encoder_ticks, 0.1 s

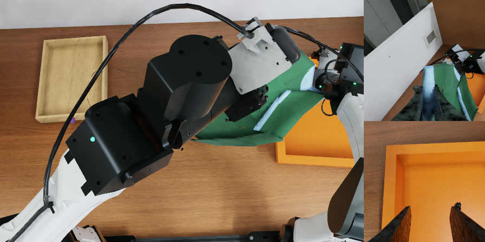R joints -16 94 66 -23 -5 -6, 422 -352 165, 62 -8 -78, -14 -99 -1, 34. L joints -59 93 129 -52 -11 16, 258 -101 535, 65 -70 -28, -75 -58 -31, 12. Camera 15 10 903, 37 1 -93, -3 -100 -2
1870,3123,2797,1788,1988,1979,34,1381,3109,3510,1461,1928,2231,12

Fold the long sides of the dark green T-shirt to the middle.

1870,3123,2797,1788,1988,1979,35,1363,3099,3567,1455,1981,2155,0
